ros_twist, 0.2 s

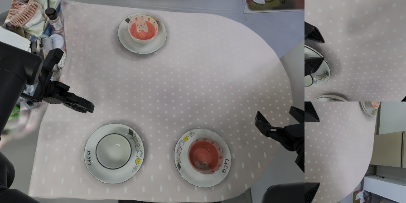R 372 -219 194, 81 12 -58, 16 -99 2, 108. L 383 381 88, -11 -62 -78, -14 -77 63, 31. Camera 132 217 878, 34 -7 -94, 1 -100 8

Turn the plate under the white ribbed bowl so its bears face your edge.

right_twist: {linear: {x: 0.000, y: 0.000, z: 0.000}, angular: {x: 0.00, y: 0.00, z: 0.00}}
right_gripper: {position: 0.108}
left_twist: {linear: {x: -0.119, y: 0.034, z: -0.031}, angular: {x: 0.00, y: 0.00, z: -0.38}}
left_gripper: {position: 0.032}
